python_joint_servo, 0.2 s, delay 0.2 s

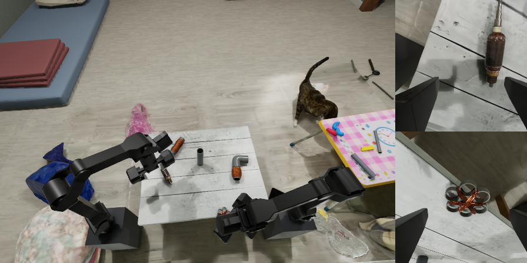R joints 101 88 50 -40 18 -126, -1 -105 47, 26 25 -93, -71 71 -1, 85. L joints -50 92 70 -69 0 -78, 175 189 102, 0 1 -100, 46 -89 -1, 69. Camera -167 13 902, 56 -2 -83, -6 -100 -1
right.servo_j([1.757, 1.537, 0.877, -0.701, 0.311, -2.205])
right.gripper.move(0.085)
left.servo_j([-0.875, 1.599, 1.221, -1.204, -0.006, -1.361])
left.gripper.move(0.069)

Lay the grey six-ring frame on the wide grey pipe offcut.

right.servo_j([1.732, 1.562, 0.872, -0.672, 0.298, -2.230])
right.gripper.move(0.080)
left.gripper.move(0.070)
